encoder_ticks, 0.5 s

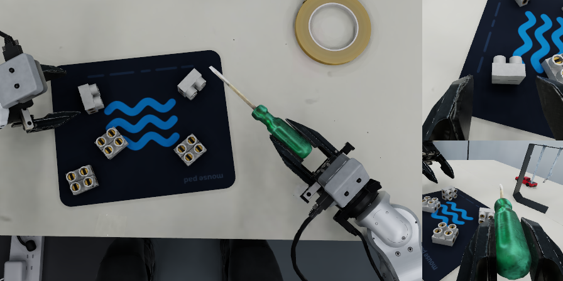R joints 15 -49 8 -21 32 -19 25, 236 -115 116, 69 72 -5, 72 -68 16, 23. L joints -69 79 -93 20 -66 -16 -48, 303 176 57, 27 -73 -63, -94 -35 0, 55. Camera 143 4 728, 14 -4 -99, -1 -100 4
2217,1486,2139,1806,2410,1829,2331,23,1262,2950,990,2272,1302,1868,1499,55

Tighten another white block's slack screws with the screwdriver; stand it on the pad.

2217,1486,2139,1806,2410,1829,2331,0,1012,2919,945,2076,1416,2346,1569,56
